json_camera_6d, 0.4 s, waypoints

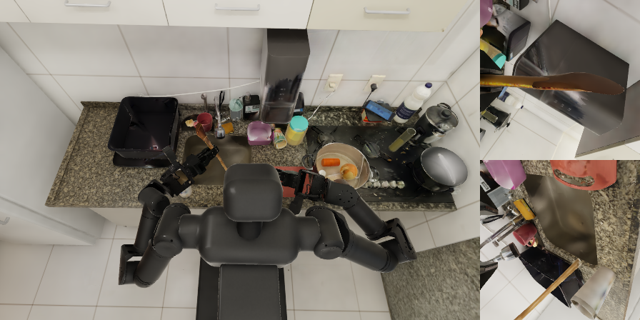R 128 50 1075, -70 -24 67, -69 -2 -73, 50. L -103 -42 1021, 75 -63 22, 52 35 -77, 11. Camera 1222, 1 -48 -88
{"right": {"position": [0.128, 0.050, 1.075], "rotation": [-0.186, 0.971, 0.151, -0.687, -0.019, -0.726], "gripper": 0.050}, "left": {"position": [-0.103, -0.042, 1.021], "rotation": [-0.407, -0.695, -0.593, 0.524, 0.354, -0.775], "gripper": 0.011}}

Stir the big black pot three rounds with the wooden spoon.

{"right": {"position": [0.080, 0.035, 1.053], "rotation": [0.280, 0.854, 0.439, -0.702, 0.494, -0.513], "gripper": 0.048}, "left": {"position": [-0.012, -0.035, 1.048], "rotation": [-0.403, -0.760, -0.510, 0.409, 0.349, -0.843], "gripper": 0.000}}
